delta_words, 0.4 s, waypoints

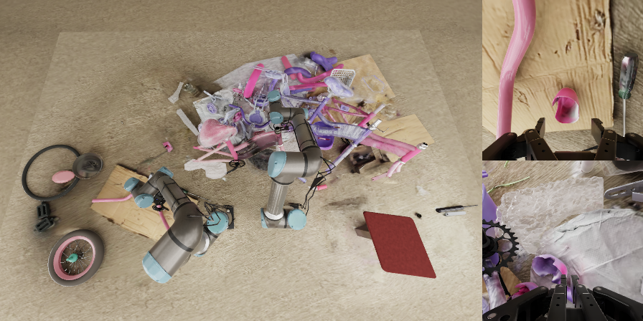R 337 1163 588, 40 91 -13, -92 40 -2, 10. L -433 1165 -4, 42 84 -35, 63 1 77, 69. Camera 1248, 2 97 25, 100 -2 0

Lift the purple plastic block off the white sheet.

R right 10 down 2 away 1 tipaway 5 cw 7 tipleft 5 open 13 L open 1
